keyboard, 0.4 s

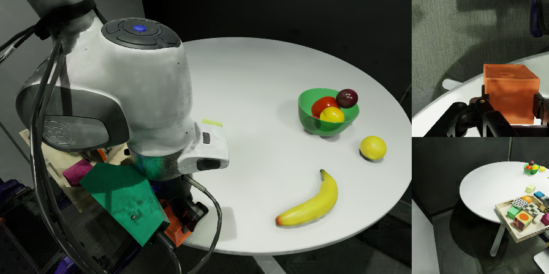R -65 434 242, -1 100 0, -74 -1 67, 49. Camera 492, -2 69 73, 100 3 0

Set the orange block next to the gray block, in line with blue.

> a40 r1 w23 q2 x40
